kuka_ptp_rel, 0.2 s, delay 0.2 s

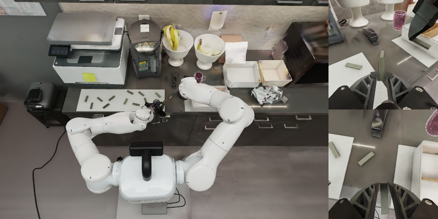R joints 42 -57 -59 -98 154 30 -27, 521 -195 91, 38 4 -92, 15 -99 1, 12. L joints 21 -54 0 -115 -92 19 48, 472 -66 82, 70 -48 -53, -57 -82 -1, 14. Camera -158 -44 1167, 48 -3 -88, -3 -100 2

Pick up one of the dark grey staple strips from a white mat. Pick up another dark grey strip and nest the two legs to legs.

R: PTP_REL {A1 -0.28, A2 2.07, A3 0.49, A4 1.13, A5 4.40, A6 -0.69, A7 -4.60}
R: GRIP(8.4)
L: PTP_REL {A1 0.87, A2 -6.79, A3 -0.18, A4 4.09, A5 -0.39, A6 -1.31, A7 4.70}
L: GRIP(8.6)
